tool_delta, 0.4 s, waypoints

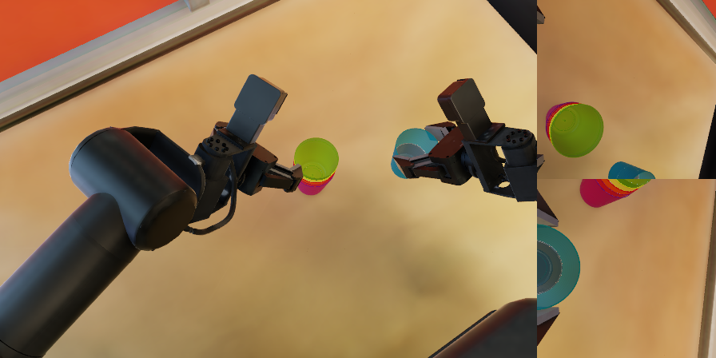R 249 748 332, -44 77 46, 73 1 68, 74. L 0 685 299, 38 77 52, 81 -1 -58, 107. Camera 868, 0 94 34, 100 0 0

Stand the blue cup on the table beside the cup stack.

R538488536500500497489 L486481490501500500499
